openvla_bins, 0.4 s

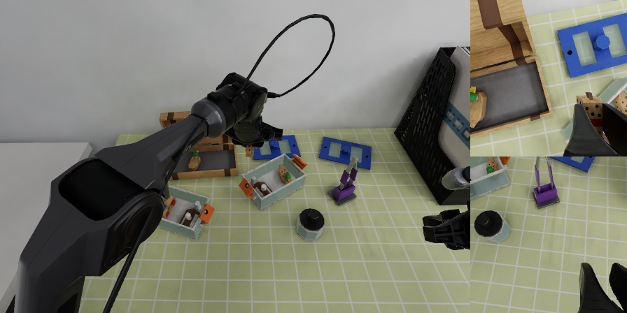R 333 108 433, -3 13 99, 100 -9 4, 21. L 38 -34 637, 12 30 95, 98 13 -17, 17. Camera 567, -3 -67 -74

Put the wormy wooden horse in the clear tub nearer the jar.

128 128 128 128 128 128 54 152 140 127 129 130 130 31
